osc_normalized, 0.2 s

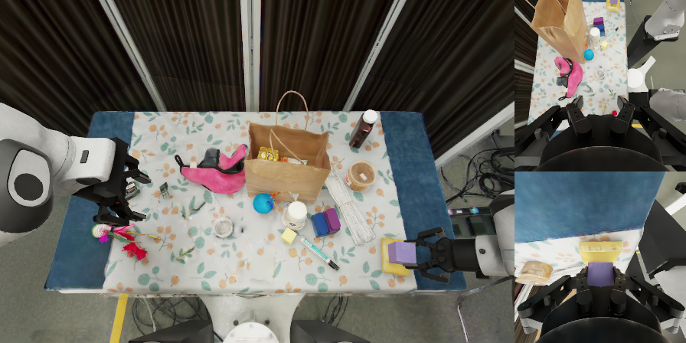R 282 -431 71, 9 70 -71, -99 13 0, 46. L 366 212 310, 0 -34 -94, -100 -1 0, 70. Camera 181 -35 883, 39 1 -92, 0 -100 -1

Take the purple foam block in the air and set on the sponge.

[-0.001, 0.003, -0.048, 0.000, 0.000, 0.000, 0.39, 0.000, 0.000, 0.000, 0.000, 0.000, 0.000, -0.65]
